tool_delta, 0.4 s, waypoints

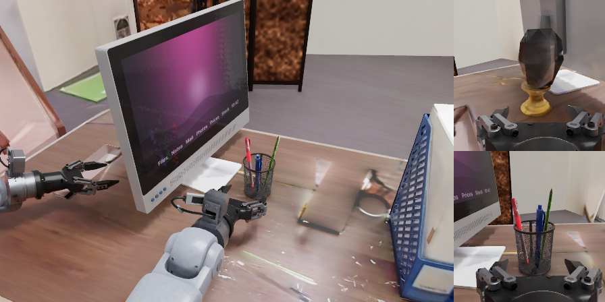R 51 569 679, 39 24 89, 92 0 -40, 90. L -314 587 775, 80 24 56, 57 0 -82, 90. Camera 637, 0 55 83, 100 0 0

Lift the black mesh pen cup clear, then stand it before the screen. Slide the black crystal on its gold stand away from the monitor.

R499499581 L500500584500500500500
